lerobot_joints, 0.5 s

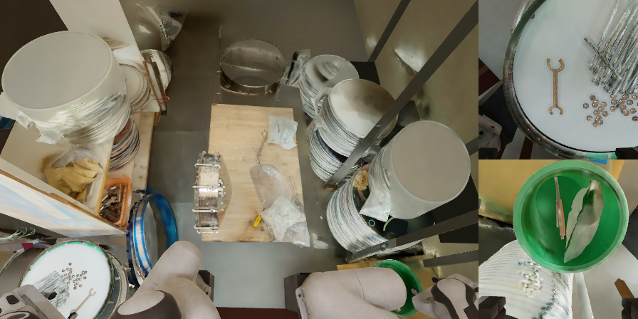R joints 7 -44 -115 -151 -42 145 130, 29 -616 123, 38 18 -91, -42 91 0, 78. L joints 59 -32 49 -156 8 118 -4, -53 567 295, 33 -19 -93, 57 82 3, 77. Camera -13 57 1205, 44 0 -90, 2 -100 0
{"right_j1.pos": 7.0, "right_j2.pos": -44.5, "right_j3.pos": -115.3, "right_j4.pos": -150.9, "right_j5.pos": -41.5, "right_j6.pos": 145.5, "right_j7.pos": 130.5, "right_grip.pos": 100, "left_j1.pos": 59.4, "left_j2.pos": -31.9, "left_j3.pos": 49.4, "left_j4.pos": -156.0, "left_j5.pos": 8.1, "left_j6.pos": 118.1, "left_j7.pos": -3.8, "left_grip.pos": 99}

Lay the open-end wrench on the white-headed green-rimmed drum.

{"done": true}
